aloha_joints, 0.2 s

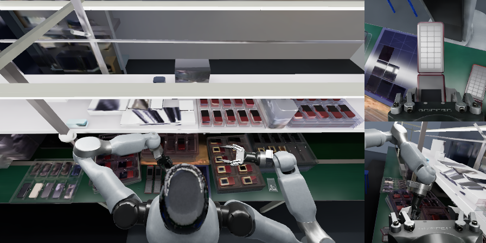R joints -117 19 97 122 68 -13 -69, 304 -195 494, 25 94 -24, 96 -20 21, 69. L joints 138 41 -81 -109 -17 -21 55, 335 108 169, -23 -33 -91, -38 90 -23, 53. Camera -127 0 1282, 63 2 -77, 4 -100 0
[2.405, 0.713, -1.405, -1.907, -0.290, -0.365, 0.956, 0.52, -2.039, 0.333, 1.686, 2.122, 1.183, -0.226, -1.199, 0.68]

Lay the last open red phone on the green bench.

[2.435, 0.793, -1.388, -1.918, -0.168, -0.331, 0.946, 0.36, -2.039, 0.333, 1.686, 2.122, 1.183, -0.226, -1.199, 0.68]
